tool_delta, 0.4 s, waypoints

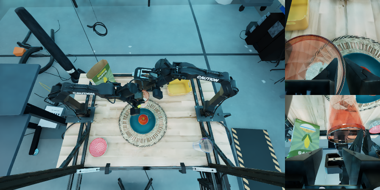R 29 640 348, -70 72 -3, 1 -3 -100, 34. L -1 688 276, 70 72 5, 4 3 -100, 8. Camera 933, -1 91 42, 100 1 0

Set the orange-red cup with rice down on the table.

R497495503500500500501 L507506503498500502492
